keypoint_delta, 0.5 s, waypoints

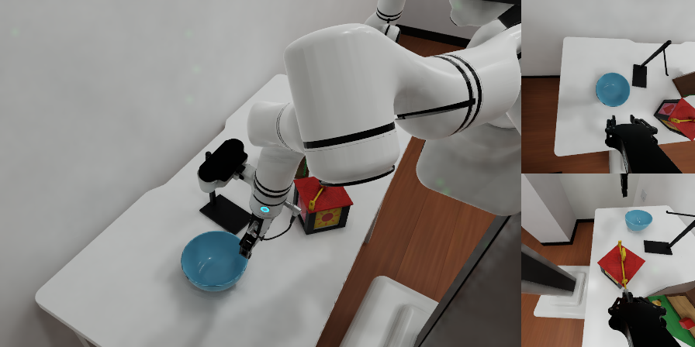R 224 678 790, -25 87 -44, -87 0 50, 10. L -5 614 460, -14 98 17, 52 -7 85, 43. Camera 799, 1 68 73, 100 -1 0

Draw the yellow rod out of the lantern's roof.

R537500564490501505508501495 L500500500502500504498500496
